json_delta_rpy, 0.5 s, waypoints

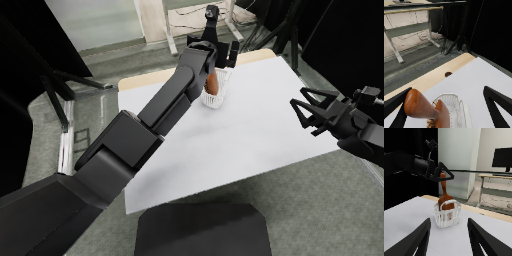R 501 -247 221, 71 70 7, 71 -71 0, 50. L 690 -48 238, 85 -40 -35, -39 -92 8, 99. Base. Camera 217 25 572, 49 2 -87, 0 -100 -2

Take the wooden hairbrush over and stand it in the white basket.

{"right": {"rotation": {"roll": 0.0, "pitch": -0.1, "yaw": 0.0}}, "left": {"position": {"x": -47.9, "y": 24.3, "z": 22.0}, "rotation": {"roll": 0.2, "pitch": 0.5, "yaw": 0.3}, "grip": 1.00}}
